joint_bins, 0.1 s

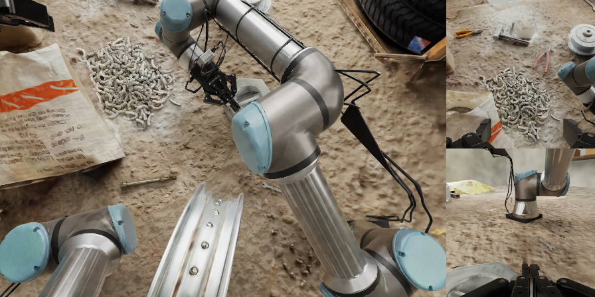R joints 125 -26 37 -31 -100 -2, 407 -31 113, -66 -67 -34, -71 70 -2, 5. L joints -75 -54 -112 -74 82 -168, 382 343 450, 51 0 -86, 1 -100 1, 88. Camera 72 3 770, 29 0 -96, 2 -100 0

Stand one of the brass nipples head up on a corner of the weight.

128 129 129 127 128 128 0 128 128 128 128 128 128 255
